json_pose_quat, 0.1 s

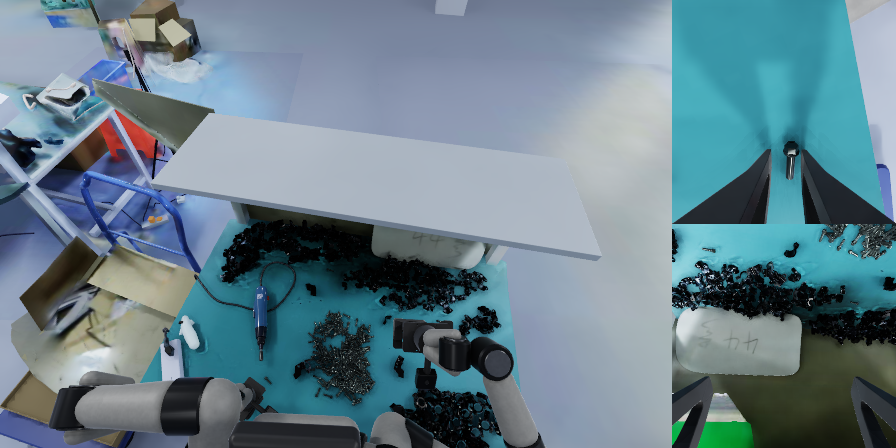R 278 -250 364, 59 0 -81, 0 100 0, 89. L 157 202 17, -1 -1 -100, -87 50 1, 19. Camera -65 -52 1155, 65 2 -76, 4 -100 1
{"right": {"position": [0.278, -0.250, 0.364], "rotation": [0.311, 0.000, 0.950, -0.002], "gripper": 0.089}, "left": {"position": [0.157, 0.202, 0.017], "rotation": [0.007, 0.501, -0.865, 0.000], "gripper": 0.019}}

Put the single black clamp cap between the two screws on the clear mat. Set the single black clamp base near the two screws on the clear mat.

{"left": {"position": [0.158, 0.202, 0.018], "rotation": [0.006, 0.499, -0.866, 0.001], "gripper": 0.021}}
